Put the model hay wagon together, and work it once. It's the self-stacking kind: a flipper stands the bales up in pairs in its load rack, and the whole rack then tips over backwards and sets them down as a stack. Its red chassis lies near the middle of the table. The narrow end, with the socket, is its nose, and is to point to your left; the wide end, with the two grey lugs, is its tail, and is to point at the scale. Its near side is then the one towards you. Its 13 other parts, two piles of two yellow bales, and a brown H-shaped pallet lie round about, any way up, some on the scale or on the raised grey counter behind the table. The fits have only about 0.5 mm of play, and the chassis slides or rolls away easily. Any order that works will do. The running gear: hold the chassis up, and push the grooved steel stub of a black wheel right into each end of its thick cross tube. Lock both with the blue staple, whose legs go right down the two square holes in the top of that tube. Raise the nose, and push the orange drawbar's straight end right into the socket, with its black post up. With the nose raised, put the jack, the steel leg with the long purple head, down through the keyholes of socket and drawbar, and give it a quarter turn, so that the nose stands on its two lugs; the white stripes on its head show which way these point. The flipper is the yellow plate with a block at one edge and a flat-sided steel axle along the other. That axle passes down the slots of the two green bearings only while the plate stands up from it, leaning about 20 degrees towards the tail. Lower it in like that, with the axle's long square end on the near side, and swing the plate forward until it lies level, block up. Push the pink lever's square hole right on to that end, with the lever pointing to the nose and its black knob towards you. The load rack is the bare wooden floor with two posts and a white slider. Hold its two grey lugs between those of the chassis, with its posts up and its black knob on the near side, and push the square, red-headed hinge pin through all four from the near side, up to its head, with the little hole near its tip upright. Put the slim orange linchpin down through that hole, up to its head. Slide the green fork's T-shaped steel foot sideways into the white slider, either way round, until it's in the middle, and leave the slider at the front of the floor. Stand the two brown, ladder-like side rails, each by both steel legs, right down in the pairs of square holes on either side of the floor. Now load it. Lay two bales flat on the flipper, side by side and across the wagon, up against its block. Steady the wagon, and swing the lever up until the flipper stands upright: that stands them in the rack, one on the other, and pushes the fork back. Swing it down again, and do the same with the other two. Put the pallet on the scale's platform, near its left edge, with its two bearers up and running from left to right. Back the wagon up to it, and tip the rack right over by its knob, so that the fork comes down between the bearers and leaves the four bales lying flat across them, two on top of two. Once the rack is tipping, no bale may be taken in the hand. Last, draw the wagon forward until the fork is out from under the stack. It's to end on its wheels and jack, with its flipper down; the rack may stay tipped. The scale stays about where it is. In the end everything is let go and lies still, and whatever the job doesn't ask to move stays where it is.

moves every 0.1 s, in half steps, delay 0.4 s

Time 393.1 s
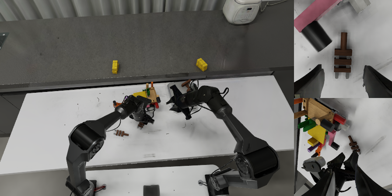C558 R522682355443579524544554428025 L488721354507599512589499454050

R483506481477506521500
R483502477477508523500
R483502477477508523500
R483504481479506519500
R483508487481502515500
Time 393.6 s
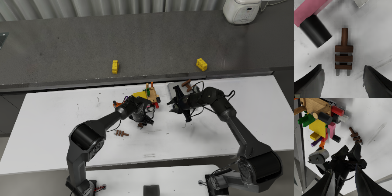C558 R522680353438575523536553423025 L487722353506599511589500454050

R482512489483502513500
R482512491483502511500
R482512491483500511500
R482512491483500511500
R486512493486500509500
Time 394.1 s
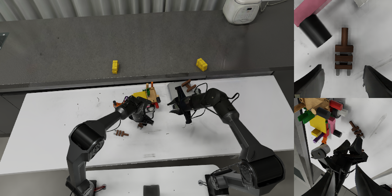C558 R521678351434572523531553421025 L487722353506599510589500453050

R490512496490500508500
R494508498494500504500
R496504498
hold
hold
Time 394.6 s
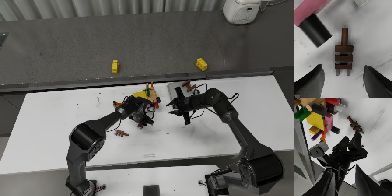C558 R520679350431570519528549418025 L487722353506599510589500453050

hold
L500514504
L500528506
L502530506502498498500
L502530506
L502526506
L502522506
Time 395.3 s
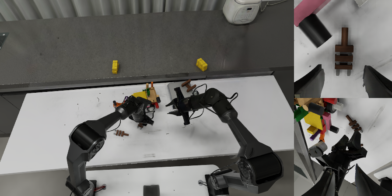C558 R519680350431570518528549417025 L487723353506599510588500453050

L500518504
L500516504
L500518504
L502520504
L502514502
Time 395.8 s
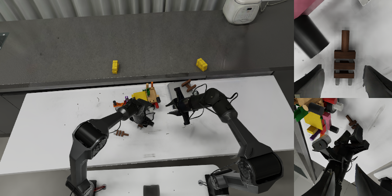C558 R519680350431570518528549417025 L487728354506599510588500453050

L500508502
hold
hold
hold
hold
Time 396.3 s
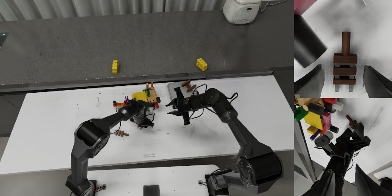C558 R519680350431570518528549417025 L488731354506599511588500453050

L500500502502498498460
L500500502500500498460
L502498500500500500465
L502498500500500500472
L502498500500500500472
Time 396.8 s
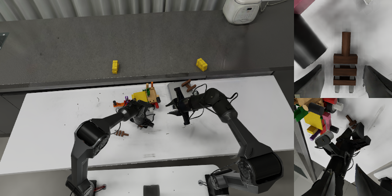C558 R519680350431570518528549417025 L488731354506599511588500453035

L500498500500500500472
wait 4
L500484498500502502490
L500468496
L500448490502502500490
L505430486506502498490
L509418484512502495490
L511416482516502495490
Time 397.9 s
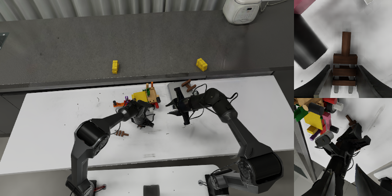C558 R519680350431570518528549417025 L487731354506599510588500453029

L509412480520506493490
L505414476524510493490
L501436480518510495490
L503444486522516497490
L504446490526522497490
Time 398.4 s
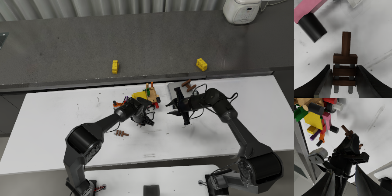C558 R519680350431570518528549417025 L488716351509598517588500452029

R490506500 L508446492530530501490
R478512499 L512446499534534502490
R466522498 L514454505534536504490
R462526504 L514464507532534506490
R468522506 L514472509528530505490
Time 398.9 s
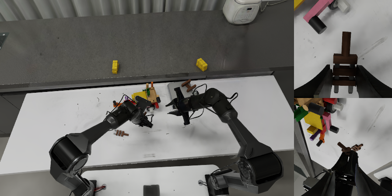C558 R519680350431570518528548417025 L488703347514595529582506444029

R475518511502506502500 L518476511528532507490
R479516511502506502500 L519476513530534507490
R487512511 L519478511524530505490
R494504510 L521480513526532509490
R498500510 L523480513527536511490
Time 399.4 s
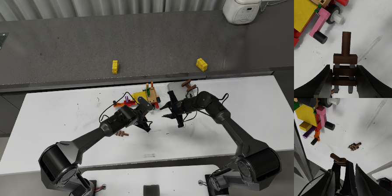C558 R512685348431571516530548417025 L488697346517590541569519430029

R500498508 L521484511524530507490
R502498508 L523484513526532509490
R502498508 L525484513527536511490
R502498506 L527490511527540515490
R500498504 L528494509525540515490
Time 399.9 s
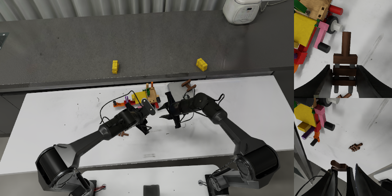C558 R510686348431570516529548417025 L490694347519585548552533421029

L524496509518528509490
L520494509512518503490
L518492509510510498490
L518492509508508498490
L518492509508506498490
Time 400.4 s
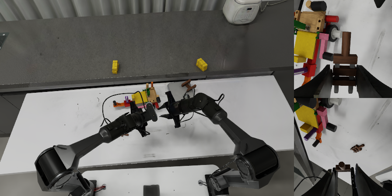C558 R510686349431570518527549417025 L491694348521582553533545417029

L518492507508506498490
L516494507506504496490
L510496504
L506500504
hold
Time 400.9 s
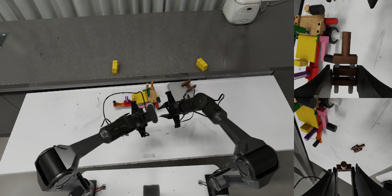C558 R510686349431570518527548417025 L492694348522581554527548417029

hold
hold
hold
hold
hold
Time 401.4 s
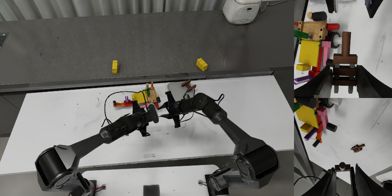C558 R510686349431570518527548417025 L494693349524580556528549417029

hold
R488508503
R480516505
R478518505
R480520505500502500500
R482520505
R484518505500502500500
R486518503
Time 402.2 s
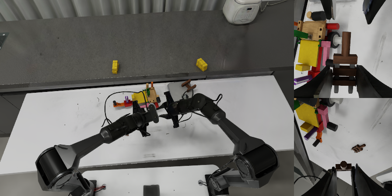C558 R508687350431570519528549418025 L494694349524580555528549417029

R486518503
R486518503
R488518503
R494512504
R498508502
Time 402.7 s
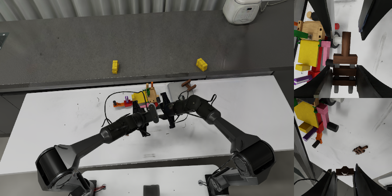C558 R505690350431570520527550418025 L494694349524580555528549417029

R500506500502498498474
R500504500502498498474
R500504500502498500489
R500504500502498500491
R500504500502498498491
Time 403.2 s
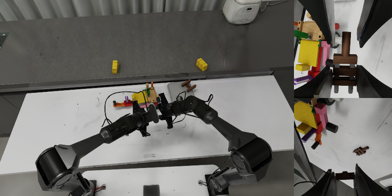C558 R503692351431570520526550417011 L494694349524580555528549417029

R500502500500498498491
hold
hold
hold
hold
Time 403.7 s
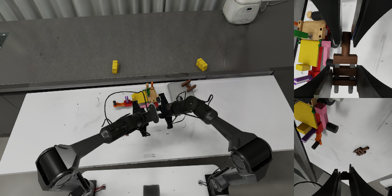C558 R503692351431570520526550417009 L493694349523580555527549417029

L500498498500500500516
L500498498500500500516
L502498498500502500513
R498496498
R498494498
R498494498
R498494498
R498494498
R498494498
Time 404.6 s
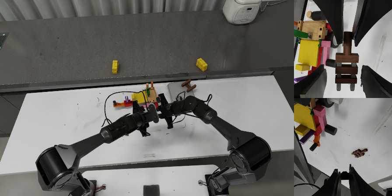C558 R503693351432571519528550418009 L494694349524580555528549417044

R500494500 L482492491
R500494500 L467484482498498500500
R500496500 L445476469
L428476461498496502500
R499490512508494498491 L427478476492484496500
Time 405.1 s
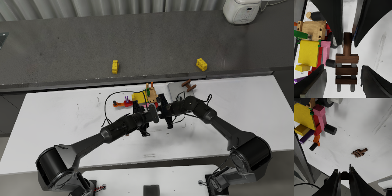C558 R503693351432571519528549418009 L494693349524580555527549417044

R499482522516488493491 L434480493488472489500
R498474534527478487491 L449488512483464483500
R500476542533474482491 L461494522481460479500
R502480548535472476491 L471494531481458477500
R504482552535472474491 L476496535483458475500
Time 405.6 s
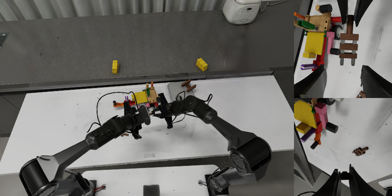C558 R502690352431569520529552420009 L484685344525579556534547419044

R503484554535472474491 L480504539481458475500
R503484554535472474491 L482512543479456475500
R503484556537474472491 L484514545479456477500
R505484558537474472491 L484514545479458475500
R507484562539476470491 L482516549479458475500
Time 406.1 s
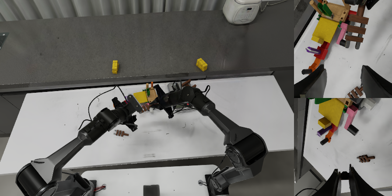C558 R501683361435573523550563440009 L477681350523580556561533428044

R507482564539476470491 L482518549479458475500
R507482566540476468491 L482520551479458475500
R509480568540478468491 L482520551481458475500
R509480570540478466491 L479522553481458473500
R511480571540480466491 L477522555481456473500
